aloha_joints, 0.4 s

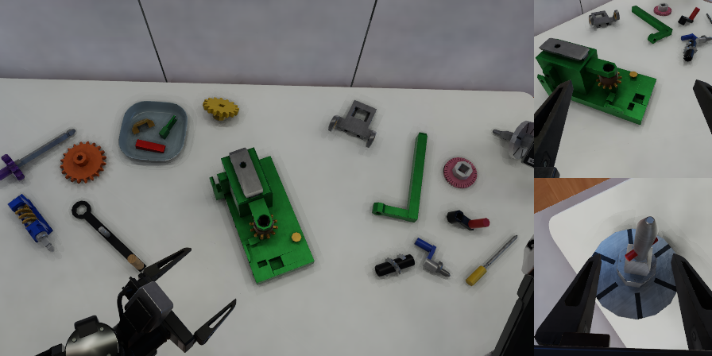R joints -18 140 -137 60 0 99, 500 -497 50, 39 -16 -91, -81 40 -42, 57. L joints -64 68 -29 -26 19 0, 193 95 203, 69 -69 -22, -71 -71 -1, 97. Camera 71 4 894, 38 1 -93, 3 -100 0
[-1.125, 1.185, -0.514, -0.454, 0.339, 0.001, 1.00, -0.319, 2.448, -2.397, 1.047, 0.005, 1.725, 0.58]

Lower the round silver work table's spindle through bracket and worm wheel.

[-1.125, 1.185, -0.514, -0.454, 0.339, 0.001, 1.00, -0.321, 2.453, -2.398, 1.042, 0.014, 1.725, 0.00]
